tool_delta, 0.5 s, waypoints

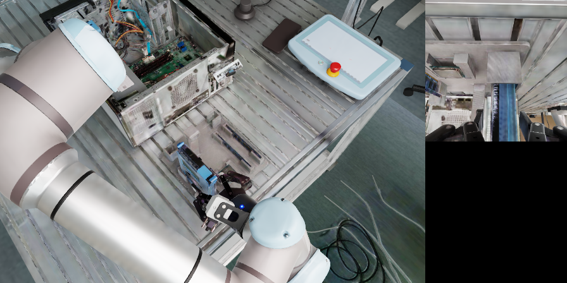R -31 689 256, -61 41 68, -74 0 -67, 51. Camera 770, -1 89 46, 100 2 0

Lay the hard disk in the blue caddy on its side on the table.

R501500502500499501450
